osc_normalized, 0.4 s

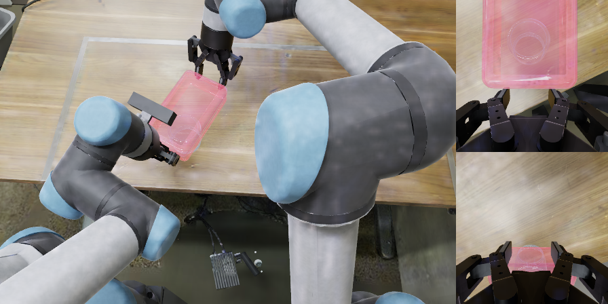R 552 104 124, -27 13 -95, -44 -90 0, 55. L 344 207 124, 27 -14 -95, -45 -89 0, 55. Camera -11 48 896, 42 0 -91, 4 -100 2

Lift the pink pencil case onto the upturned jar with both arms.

[-0.019, 0.015, 0.001, 0.000, 0.000, 0.000, -0.29, -0.019, 0.015, -0.001, 0.000, 0.000, 0.000, -0.30]
